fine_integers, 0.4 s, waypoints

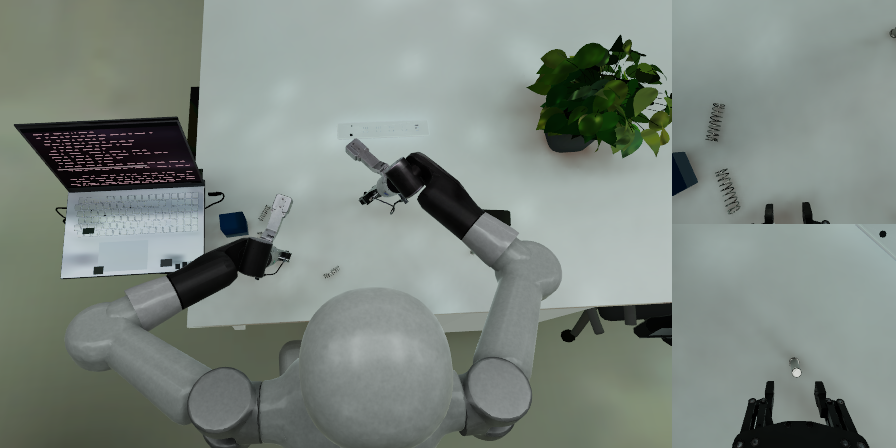R 545 -79 91, 26 23 -94, 66 -76 0, 44. L 394 185 47, 32 -11 -94, -34 -94 0, 31. Camera 51 46 1277, 32 -2 -95, -4 -100 1
54496,-7898,9052,-27877,-10393,-4942,4366,39444,18472,4654,29953,-5321,5187,3142

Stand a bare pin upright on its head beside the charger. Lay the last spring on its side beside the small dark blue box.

54488,-8098,9252,-27894,-10461,-4977,4355,36246,13597,4654,28407,-9481,5026,3638
